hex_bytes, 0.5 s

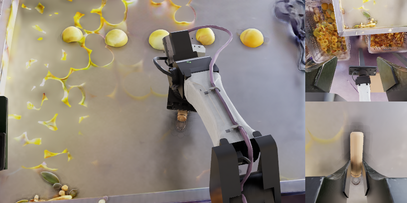R 90 831 562, 8 88 46, 99 -2 -14, 23. L -260 553 274, -2 90 44, 100 1 3, 87. Camera 852, 1 82 57, 100 -2 0

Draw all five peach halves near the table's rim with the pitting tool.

8197F78048178047ECFFF800800800800800800000
